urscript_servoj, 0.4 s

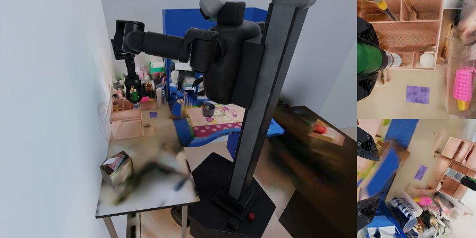R joints 1 -84 53 -149 -20 26 -21, 292 -132 171, 64 50 -59, 77 -43 47, 64. L joints -102 26 -118 -68 108 71 2, 497 208 165, 0 0 -100, -61 -79 0, 42. Camera -418 845 795, 54 -61 -58, -75 -66 0
servoj([0.0191, -1.4585, 0.9175, -2.5967, -0.3411, 0.4463, -0.3638]) # right
rq_move(79) # right
servoj([-1.7832, 0.4592, -2.0657, -1.1816, 1.8935, 1.2314, 0.0352]) # left
rq_move(139) # left

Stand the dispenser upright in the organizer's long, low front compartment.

rq_move(78) # right
servoj([-1.7467, 0.4476, -2.0776, -1.1603, 1.8686, 1.1950, 0.0178]) # left
rq_move(255) # left
